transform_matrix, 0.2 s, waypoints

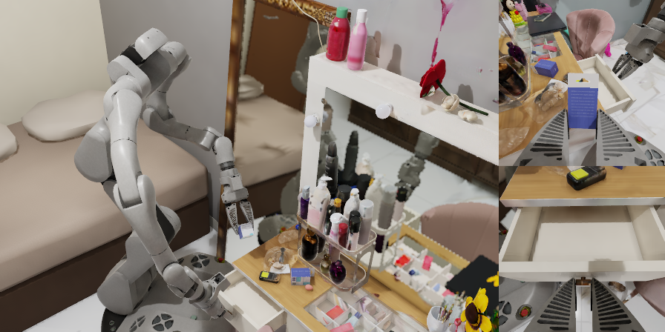R 397 -297 59, 24 44 -87, 87 -49 -1, 26. L 358 -21 228, 46 -51 -72, -77 -63 -4, 51. Camera 904 -1463 1579, -28 78 -56, 94 34 0
right matrix: 0.428 0.871 0.242 0.397 0.753 -0.491 0.438 -0.297 0.501 -0.005 -0.866 0.059; gripper: 0.026
left matrix: 0.434 -0.773 0.463 0.358 -0.579 -0.633 -0.514 -0.021 0.691 -0.045 -0.722 0.228; gripper: 0.051

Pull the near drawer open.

right matrix: 0.426 0.873 0.240 0.390 0.755 -0.488 0.437 -0.312 0.498 -0.005 -0.867 0.059; gripper: 0.019
left matrix: 0.436 -0.772 0.463 0.358 -0.578 -0.634 -0.514 -0.021 0.690 -0.043 -0.722 0.228; gripper: 0.049
